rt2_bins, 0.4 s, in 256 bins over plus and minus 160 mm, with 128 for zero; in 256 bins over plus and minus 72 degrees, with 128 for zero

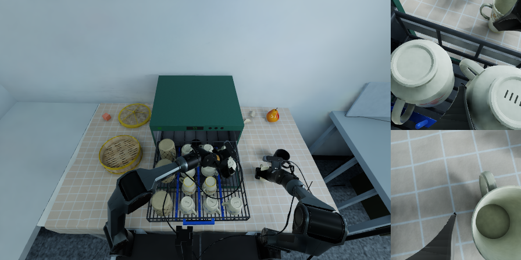R 297 -355 60, 49 -5 -87, -12 -99 -1, 89. L 290 -148 155, 24 -61 -76, -93 -38 1, 65. Camera -97 12 897, 62 0 -78, 2 -100 2

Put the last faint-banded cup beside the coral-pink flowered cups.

0 128 128 128 128 128 128 26 128 128 128 128 128 128 123
